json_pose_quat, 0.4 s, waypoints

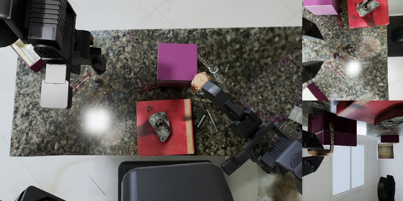R 334 -109 103, 73 68 1, -1 0 100, 15. L 356 186 216, 0 0 -100, 3 100 0, 43. Camera 152 8 886, 19 4 -98, 0 -100 -4
{"right": {"position": [0.334, -0.109, 0.103], "rotation": [0.283, 0.281, 0.647, 0.650], "gripper": 0.015}, "left": {"position": [0.356, 0.186, 0.216], "rotation": [0.000, -0.016, -1.000, 0.001], "gripper": 0.043}}

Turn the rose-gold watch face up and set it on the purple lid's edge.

{"right": {"position": [0.336, -0.105, 0.100], "rotation": [0.279, 0.277, 0.651, 0.649], "gripper": 0.000}, "left": {"gripper": 0.044}}
